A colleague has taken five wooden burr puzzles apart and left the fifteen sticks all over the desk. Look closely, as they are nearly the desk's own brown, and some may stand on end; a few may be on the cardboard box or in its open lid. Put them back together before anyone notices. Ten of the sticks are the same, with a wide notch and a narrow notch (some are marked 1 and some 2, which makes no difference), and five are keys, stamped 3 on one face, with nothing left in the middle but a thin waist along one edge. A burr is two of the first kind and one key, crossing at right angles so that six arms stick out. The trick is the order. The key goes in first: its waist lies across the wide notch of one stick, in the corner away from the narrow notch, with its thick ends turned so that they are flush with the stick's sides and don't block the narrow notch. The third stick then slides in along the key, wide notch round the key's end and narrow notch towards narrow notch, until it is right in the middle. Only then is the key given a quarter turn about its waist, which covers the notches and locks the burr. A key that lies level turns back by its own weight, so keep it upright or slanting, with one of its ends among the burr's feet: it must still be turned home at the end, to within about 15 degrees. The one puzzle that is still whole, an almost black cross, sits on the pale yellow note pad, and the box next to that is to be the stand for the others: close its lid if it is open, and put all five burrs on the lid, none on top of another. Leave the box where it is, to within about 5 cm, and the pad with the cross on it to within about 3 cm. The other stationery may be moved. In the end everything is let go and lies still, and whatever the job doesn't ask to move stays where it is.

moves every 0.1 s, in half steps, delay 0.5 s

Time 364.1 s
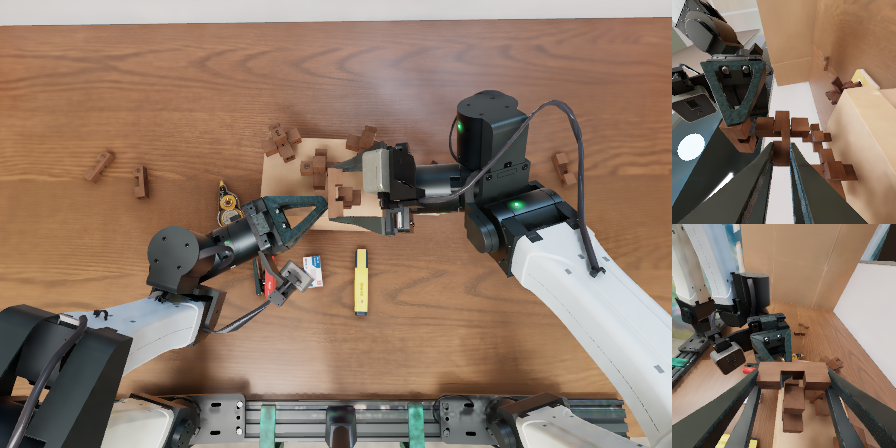C576 R500616294403525504499481598061 L498625295591495542500599511018

R500496500
R500494500
R500496500
R500496500
R500494500
R500496500
R499500502500500500490
R501506503498500499490
R500510504496500500490
R500516504
R499522506492500498490
R499528506490500497490
R499534506488500497490
R499534506488500497490
R505530508489500496490
R510524506490500497490
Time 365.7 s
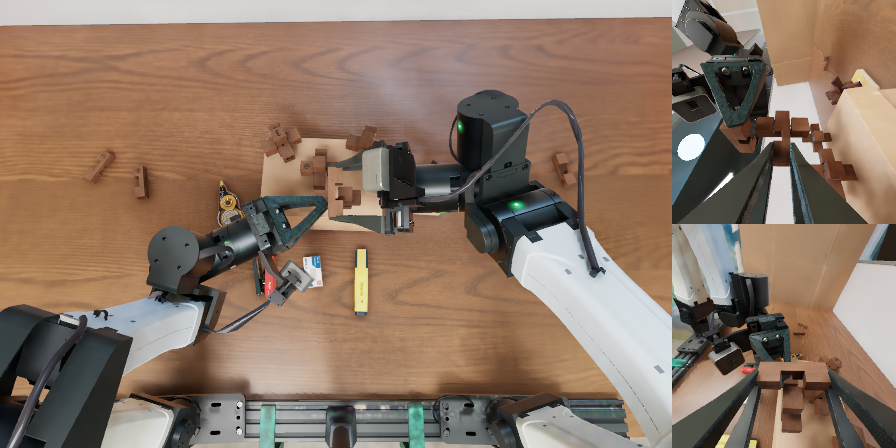C576 R500616295403525505500481598061 L498625295591495542500599511018

R512520507494500499490
R508514507
R508514507
R506514506
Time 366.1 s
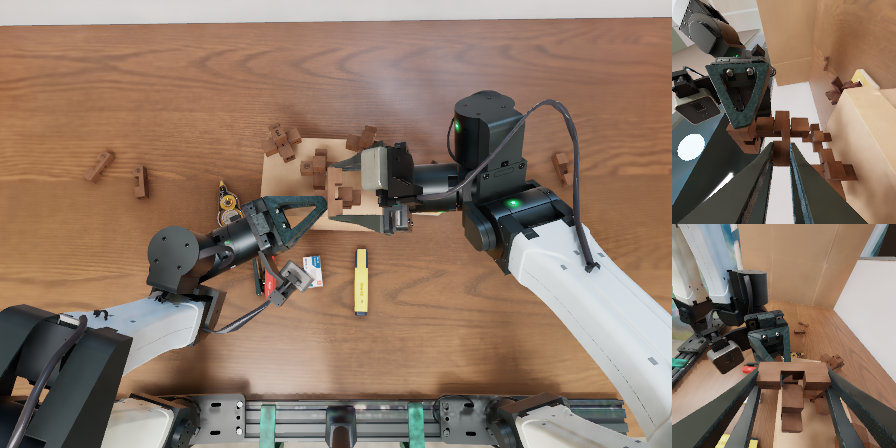C576 R499618295404526504500484599061 L498625295591495542500599511018

R506514506
R506514506
R506514506
R504512505
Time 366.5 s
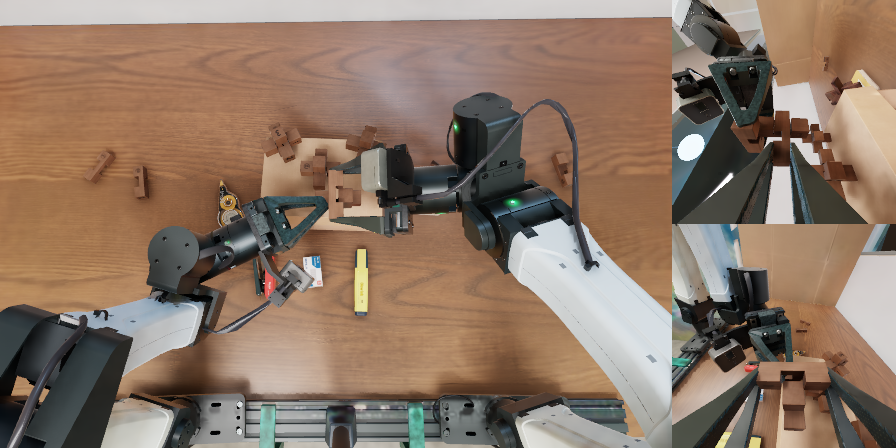C576 R500618295404527504499485599061 L498625295591495542500599511018

R501506503
hold
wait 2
R501496503
R501496503
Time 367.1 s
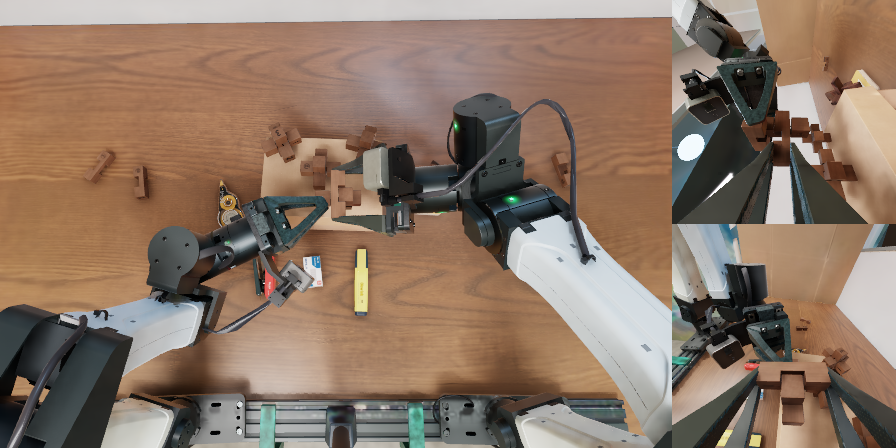C576 R500621295404527503499487599061 L498625295591495542500599511018

R501496503
R499496502
R499496502
R499496502
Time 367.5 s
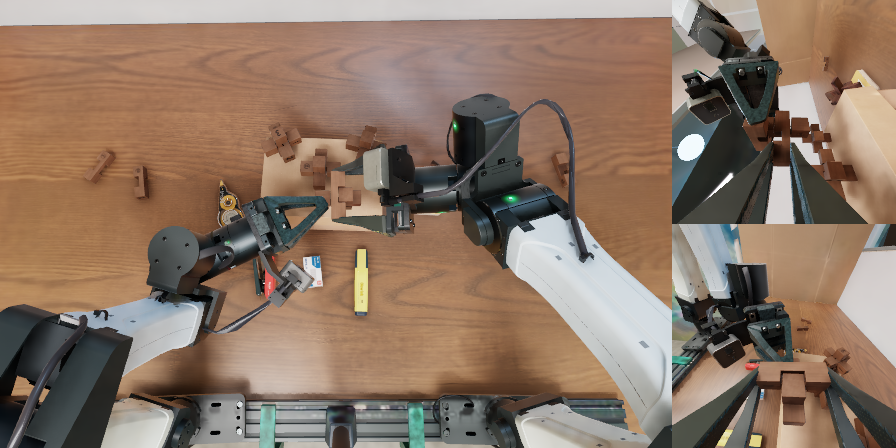C576 R501621295404527502499487599061 L498625295591495542500599511018

R499496502
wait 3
R499502502
R499504502498500499490
R499508502
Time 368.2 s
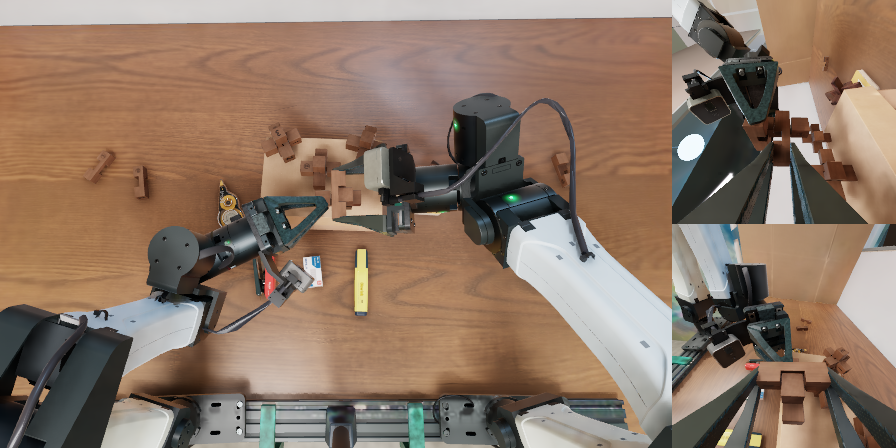C576 R501621295404527502499487599061 L498625295591495542500599511018

R499508502
R499514502497500498490
R499516502495500497490
R496514502
R493508500
R493504500
R495502501
R496502502
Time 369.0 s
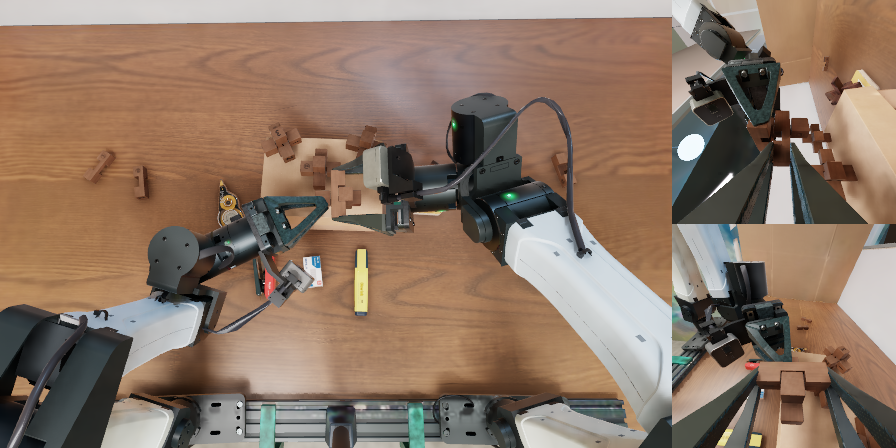C576 R500622296404528502499489599061 L498625295591495542500599511018

R498502503
R498502503
R498502503
R498502503
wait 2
R496502502
R495502501
R495508501498500499490
R497514501494500499490
R497514501
R498514499
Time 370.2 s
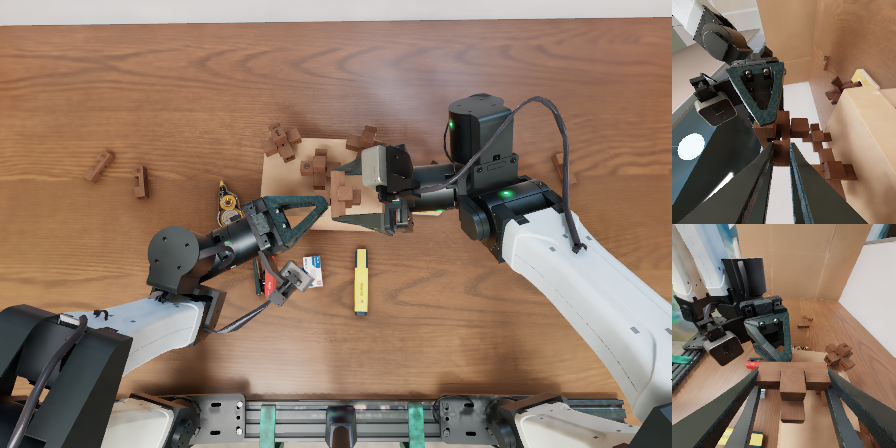C576 R500623296404528502499490599061 L498625295590495542500599511018

R498514499496498500490 L502500497
R498512499 L502500497
R498516499494498499490 L502498497
R498516499 L503498495
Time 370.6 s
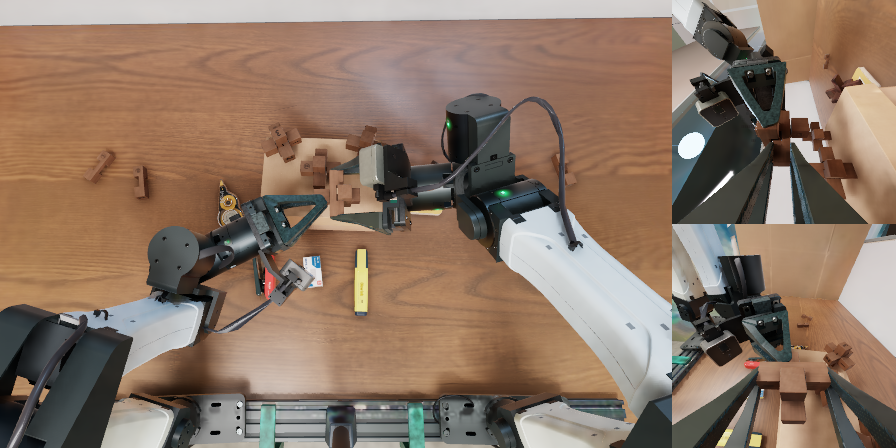C576 R500624297404529502499491600061 L497625296590495543500599511018

R498514499 L503498495
R499512497 L503498495
R501508498 L503498495
R501506498 L503498495
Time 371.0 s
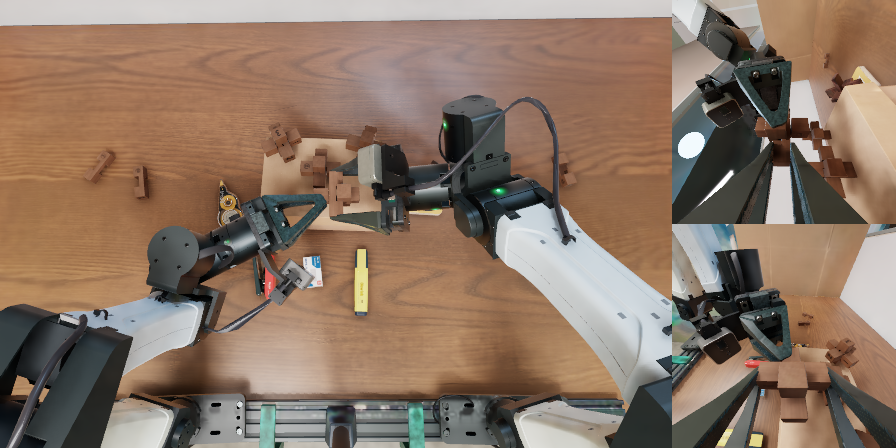C576 R500626297404529501499493600061 L497626296590495543500599511018

R499506497 L503498495
R501506498 L505498496
R501506498 L503498495
R499506497 L503498495
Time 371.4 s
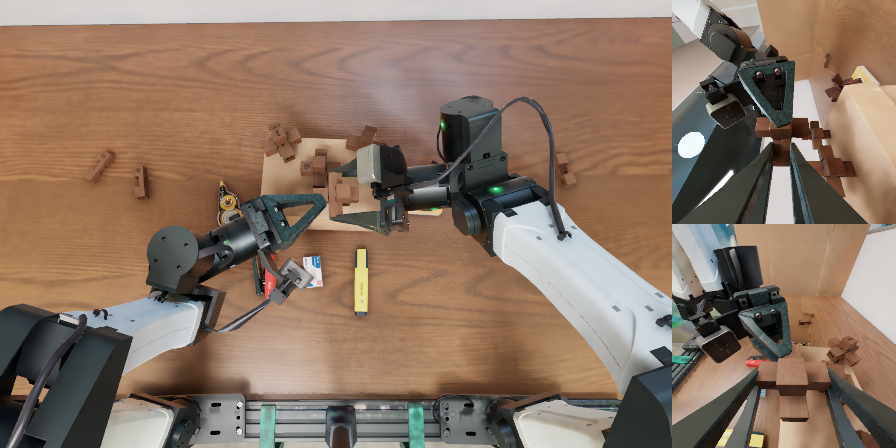C576 R500627297404529500499494600061 L497626296590495544500599511018

R501506498 L503498495
R501506498 L503498495
R501506498 L503498495
R501504498 L503498495
R501504498 L502498497
R501504498 L502498497
R500504500 L502498497
R500504500 L502498497
R500504500 L502498497
R500504500 L502498497
L502498497
L502498497
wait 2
R500500500
R500498500
R500498500500500500528
R499498502502500501528
R499496502502500501523
R501488498 L486504520498488499490
R501488498 L486504520498488499490
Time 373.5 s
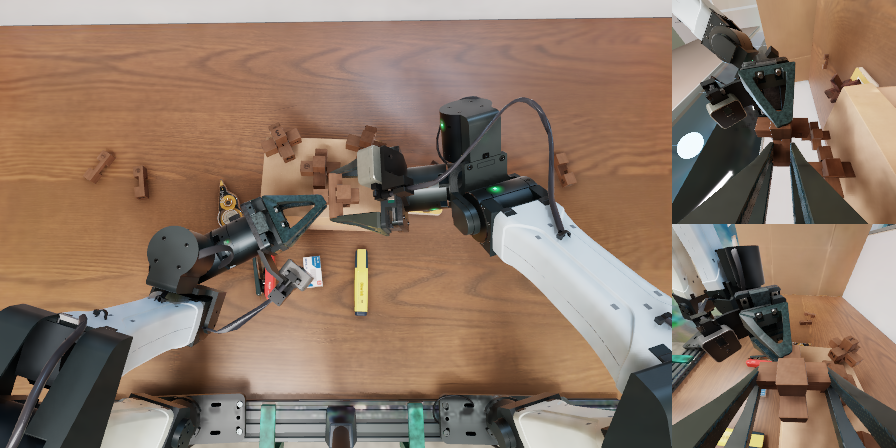C576 R500627297404529500498495600061 L497626296590495543500599510018

R501488498 L488504521498488499490
R501488498 L489506519496488500490
R514484499 L489506519496490500490
R526482499 L491506515497490501490
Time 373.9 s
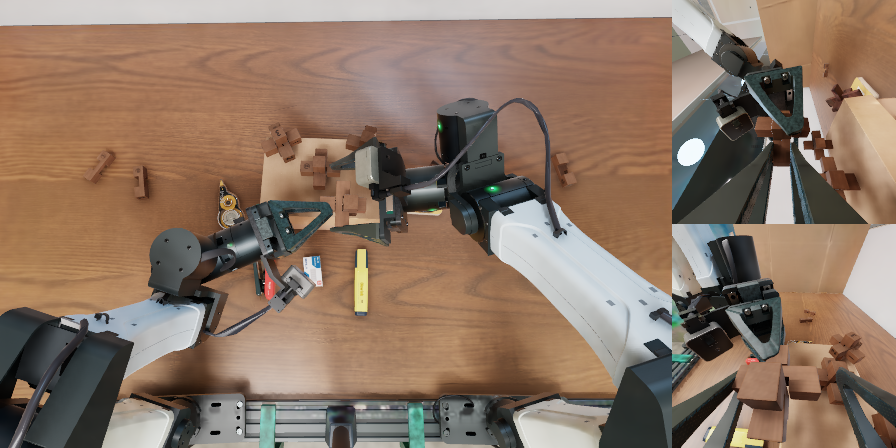C576 R500629297405530500499496600088 L499625293593495538501599512018

R542474497 L491506515497492501490
R555460502509498505500 L493506512497494501490
R555464494514496497500 L495506509
R551472484514496488500 L499506506
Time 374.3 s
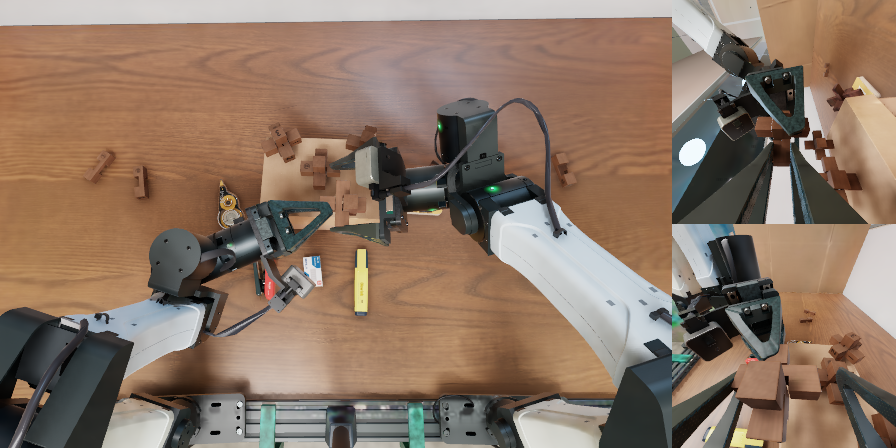C576 R500629297405530500499496600088 L499625293592494538501599512018

R541474483521496480500 L501504503
R535474488524498472500
R529466494525500466500
R525464497521500461500
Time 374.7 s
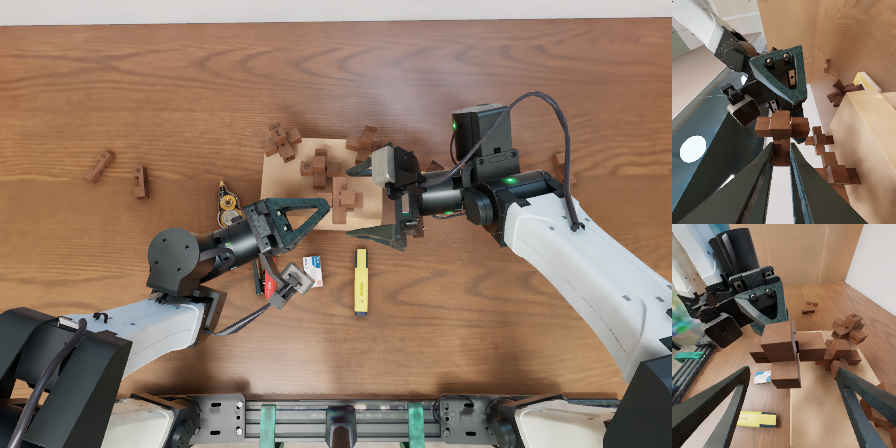C576 R508631295406535499501507600088 L498625294591494541501599512018

R517458506519500460464
R512454512518500459464
R496442523521500461482
R488430535524502463500
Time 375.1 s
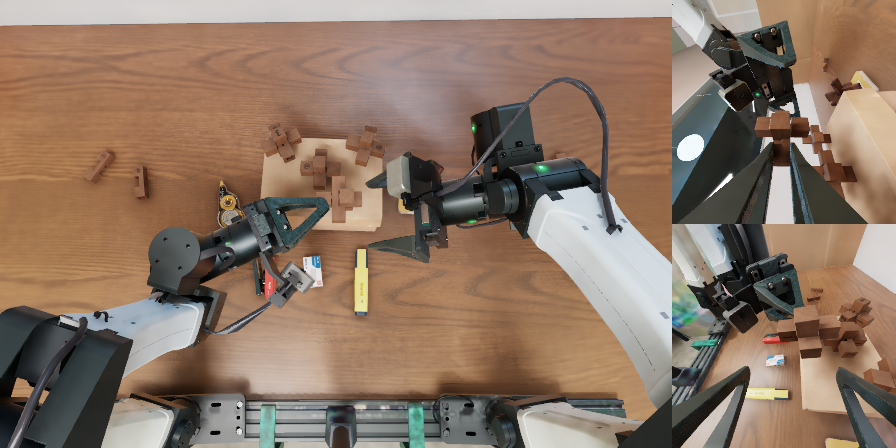C576 R514630290412548498501506600088 L498625295591495541500599511018

R482442529523502474500
R482466517512500484500
R485490505503500490500
R484490504
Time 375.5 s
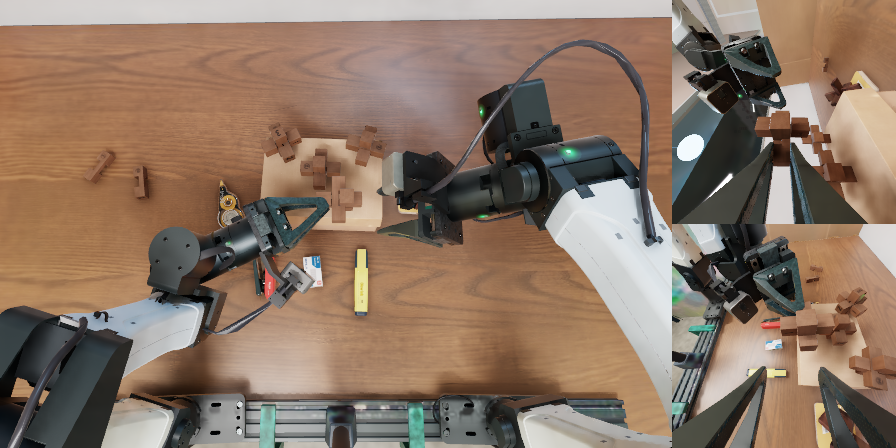C576 R516624292425566501501500600053 L498626295591495541500599511018

R482490503502498497500
R479486504
R479486504501496498500
R482486503
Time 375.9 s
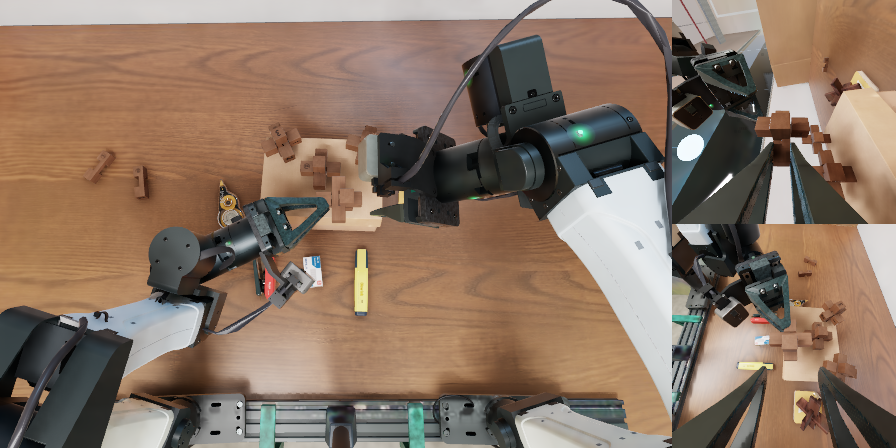C576 R513616295433573507500490599053 L498626295591495541500599511018

R487490502
R491494499
R494494499
R492494498
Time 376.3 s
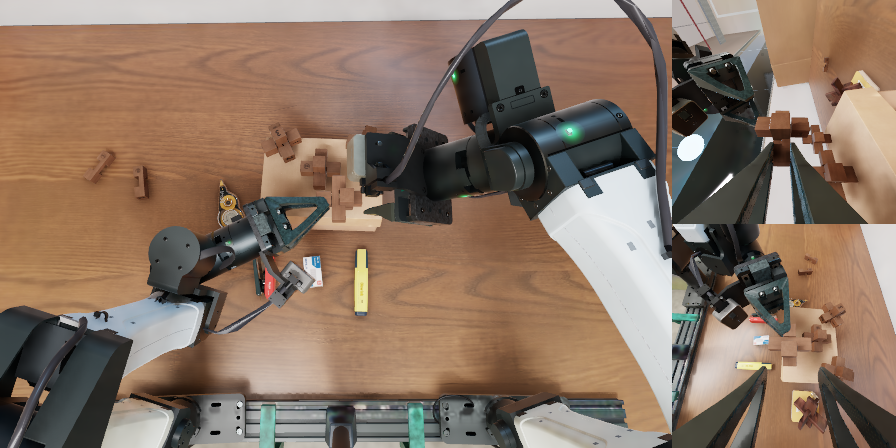C576 R511615296434575508499488599053 L498625295591495541500599511018

R492494498
R492494498
R495496497
R497496498
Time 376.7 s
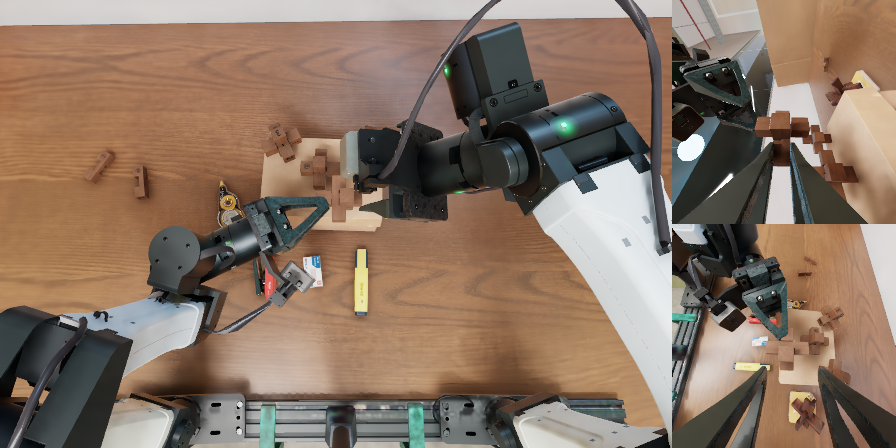C576 R510615296435575508498488599053 L498625295591495541500599511018

R497496498
R497496498
hold
hold
hold
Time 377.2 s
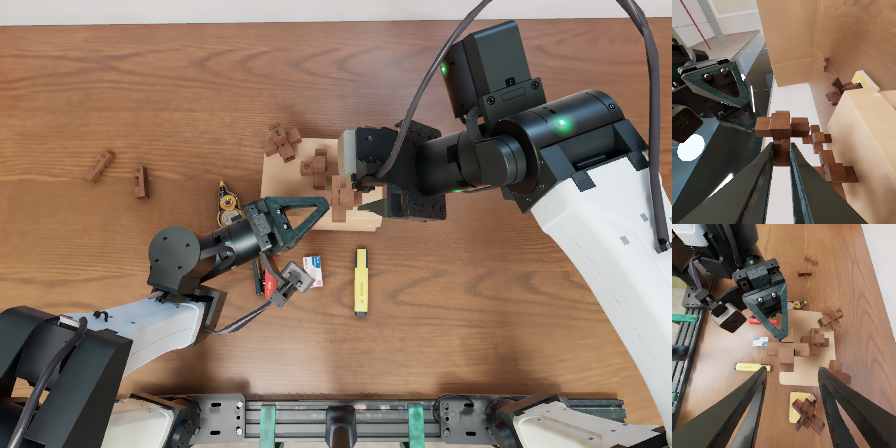C576 R509615296435575507498488599053 L498625295591495541500599511018

hold
R489512498
R482520499502502501500
R483524497
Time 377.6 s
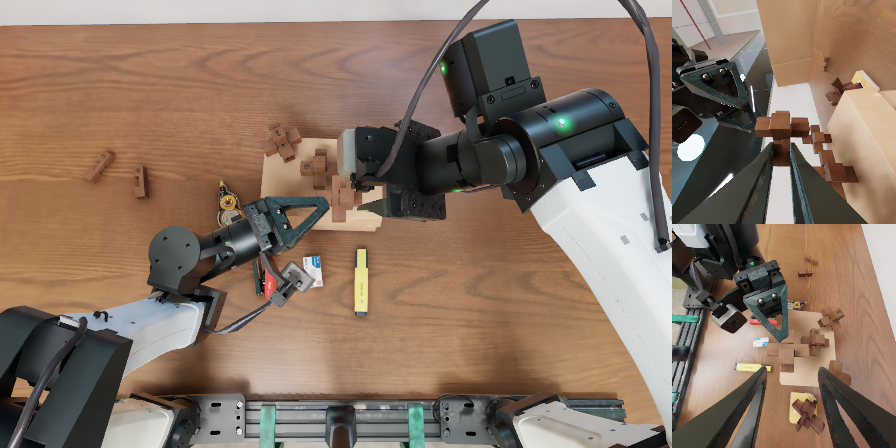C576 R509614296434575507498489599053 L498625295591495541500599511018

R491534492495504497500
R495532492495504497500
R496532495498504496500
R497534493498504496500
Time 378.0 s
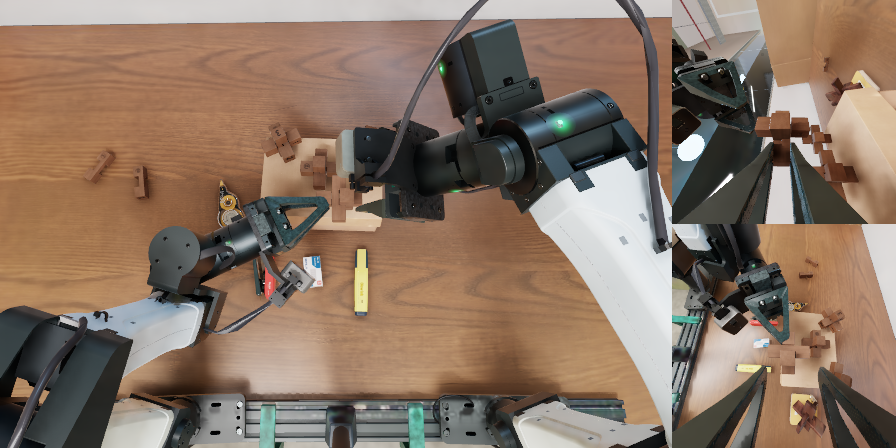C576 R507614296433574508497486599053 L498625295591495541500599511018

R501530494499504495500
R501528494499504495500
R500528496499506495500
R502528497499504495500
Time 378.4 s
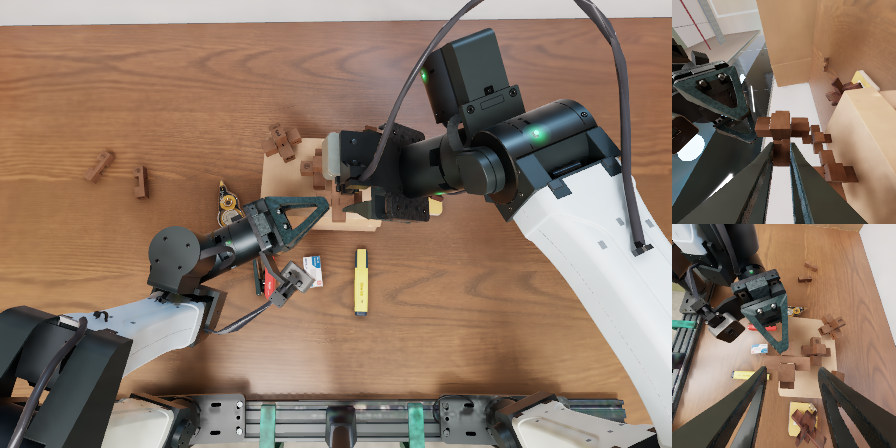C576 R504616296432573508498488599053 L498625295591495541500599511018

R507524497499504495500
R508520498500504496500
R508520498500504496500
R509520496500504496500
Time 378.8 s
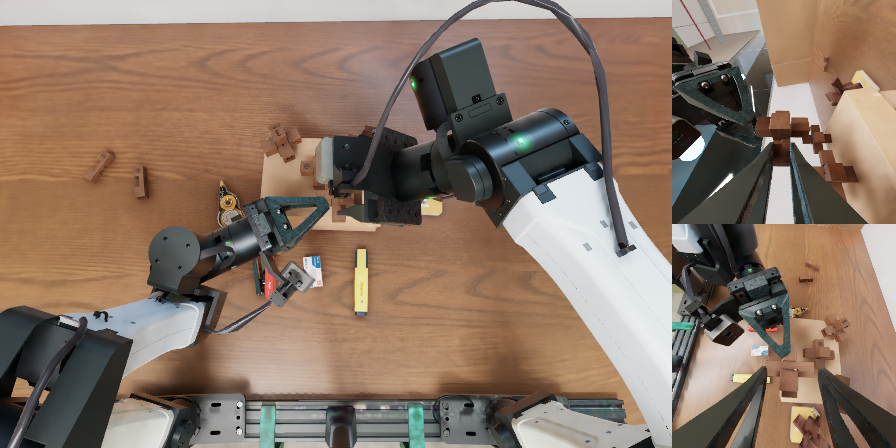C576 R502618296432573508498488599053 L498625295591495541500599511018

R509518496500502496500
R509510496
R505500499
R503498499
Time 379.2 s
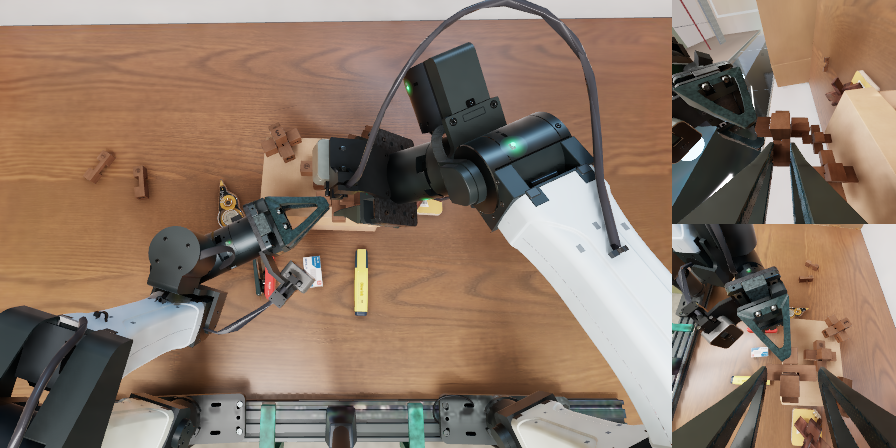C576 R502619295432573508499489599053 L498625295591495541500599511018

R503494499
R503494499
R500494500
hold
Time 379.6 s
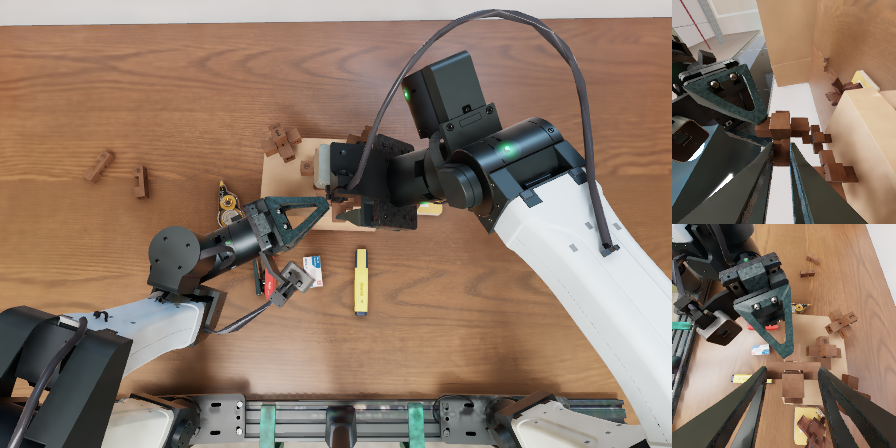C576 R503622295434575507500490599053 L498625295591495541500599511018

hold
hold
R500500500500500500460
R500500500500500500460
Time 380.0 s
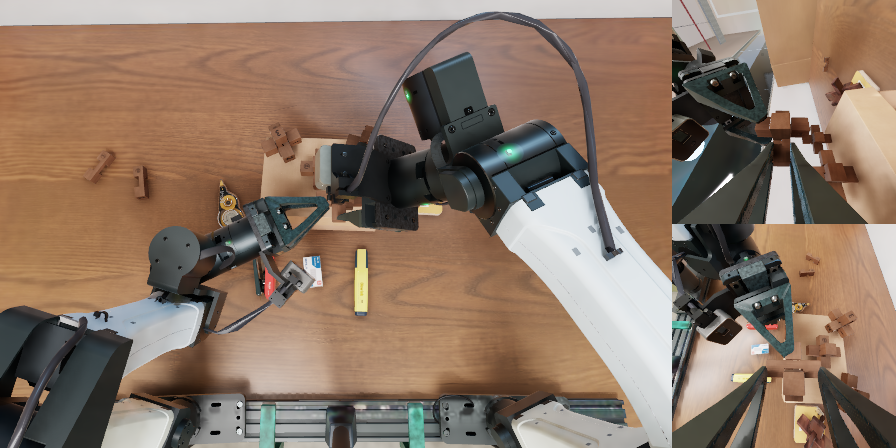C576 R503621295434575508500489599053 L498625295591495541500599511018

R500500500500500500468
R500500500500500500483
R500500500500500500483
R500500500500500500484
R500498512501516503490
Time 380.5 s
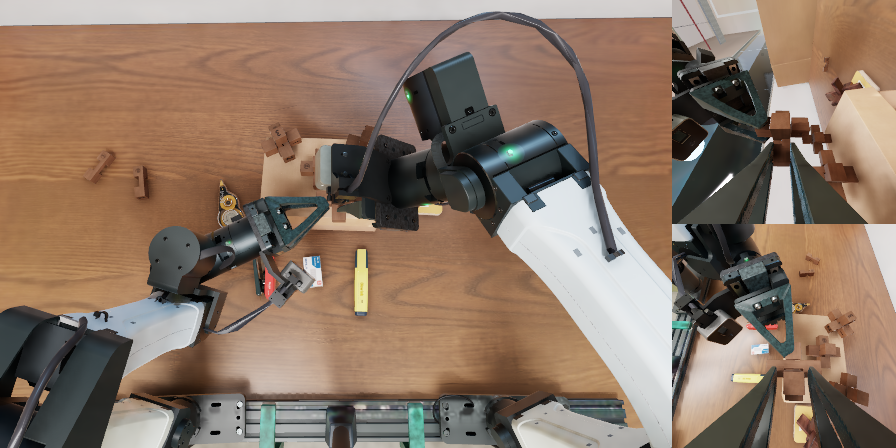C576 R503621295434575508500489599018 L498625295591495541500599511018

R499494525502534504490
R501494522498544503490
R506498518496550502490 L501502494
R510500515493554503490 L502504492
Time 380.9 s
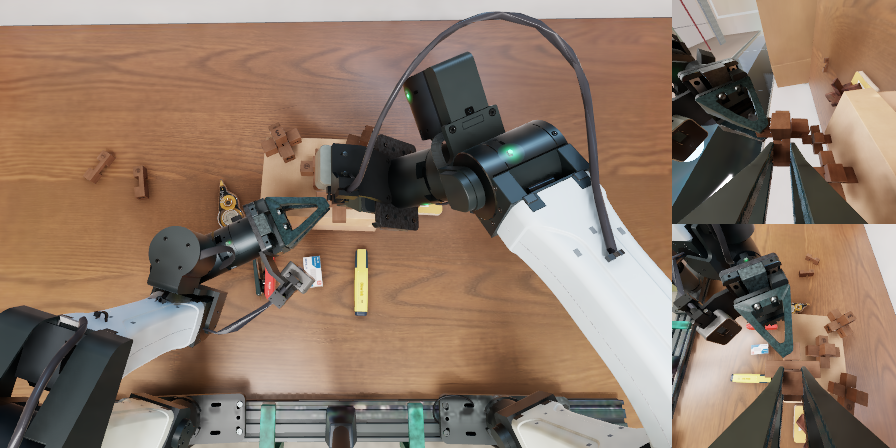C576 R503621295434575508500489599018 L498625295591495541500599511018

R512500514493556503490 L502504492
R513502513493558503490 L502504492
R515502514495560504490 L502502492
R515502514495562504490 L501502494
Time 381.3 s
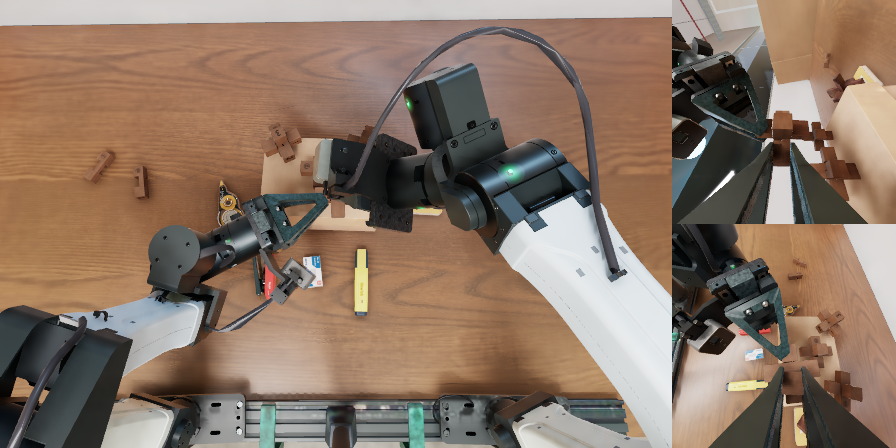C576 R502621297434572520515486598018 L498625296590495543500599512018

R517502515495562504490 L500502496
R517502515497562505490
R518502513497562505490
R518504513497564505490
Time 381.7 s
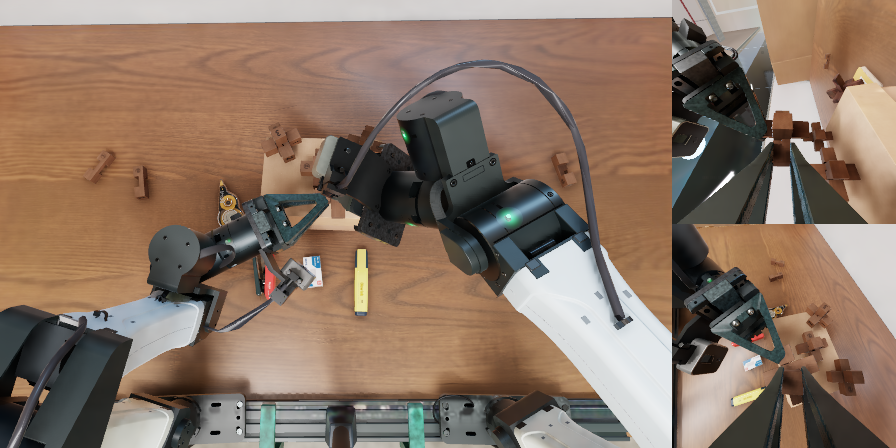C576 R502621297438571534537488592018 L498625296590495542500599512018

R520504514499564506490
R521504512499564506490
R519504511499564506490
R520504510500562507490
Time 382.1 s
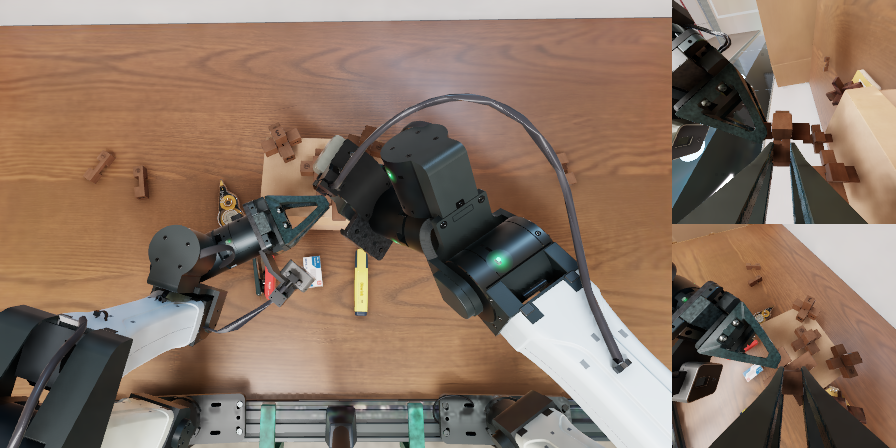C576 R502621296447570548559491580018 L498625295591495541500599512018

R520506510501562505490 L498500503
R520508510500562504490 L498500503
R520508510500562504490 L497502505
R517506510500562504490 L495498509498494499490
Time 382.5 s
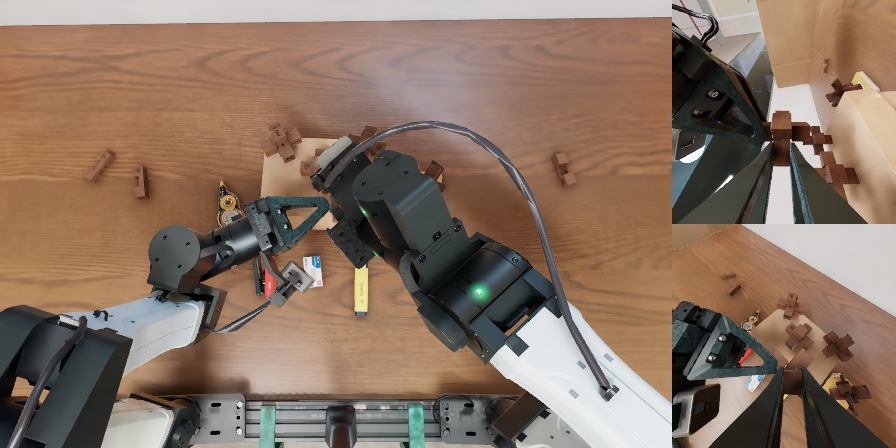C576 R502621296459569560578493562018 L498625294592495540500599512018

R516502512501562503490 L496496511501492498490
R512500512502558504490 L494496513501492498490
R509498512504554505490 L493496512501492498490
R502496513504542505490 L493496512501492498490
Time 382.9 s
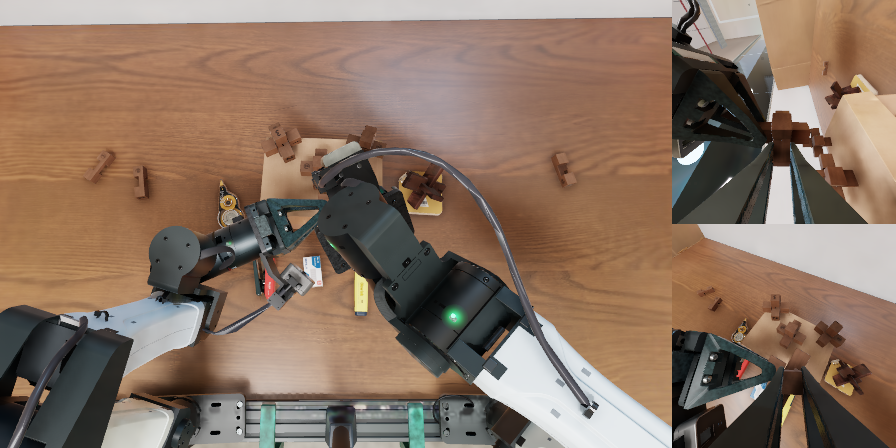C576 R503621295473568568591496540018 L499626293592496538500599511018

R497496512505532503490 L493496512501492498490
R491496511503522502490 L494496510501494498490
R488496509504516500490 L496498507
R490498505503510499490 L498500503
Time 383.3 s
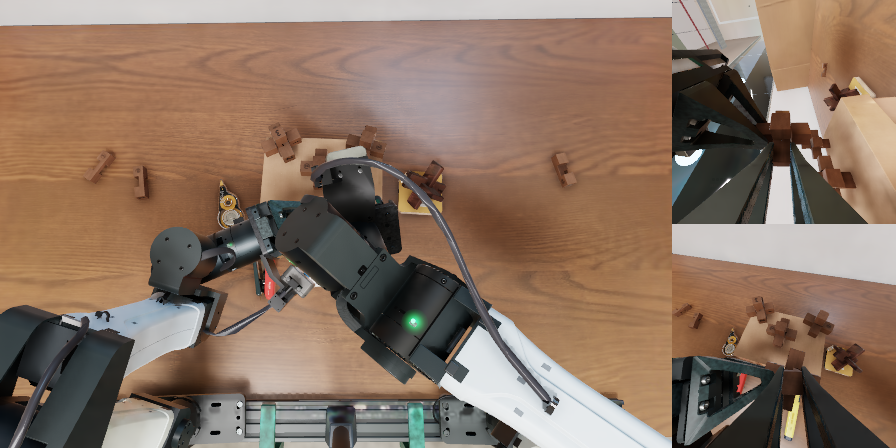C576 R503622296490568572599498516018 L499626293592496538500599511018

R491500504501506498490
R490500501
R490502501
R490502501
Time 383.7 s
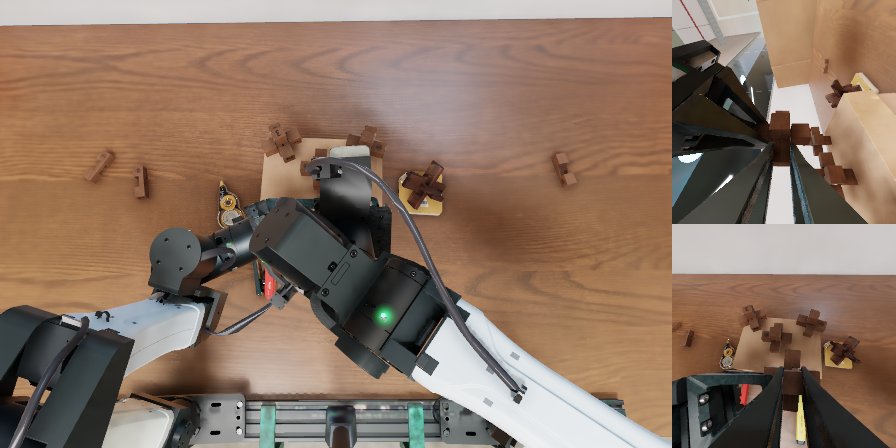C576 R502621297497567574600500504018 L498625294591495541501599511018

R491500499
R493500500
R494500499
R496500500
